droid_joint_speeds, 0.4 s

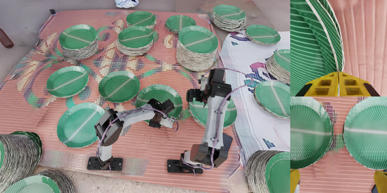R joints -14 79 97 -82 -7 -10, 285 -279 299, 46 1 -89, -3 -100 -2, 94. L joints -55 104 81 -57 -8 48, 234 -61 97, 21 -5 -98, -95 20 -22, 1. Camera -185 -5 982, 57 2 -82, 3 -100 0

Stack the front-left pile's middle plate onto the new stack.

[0.00, 0.00, 0.00, 0.00, 0.00, 0.00, 0.00, 0.00, 0.03, -0.09, 0.13, 0.00, 0.00, 1.00]
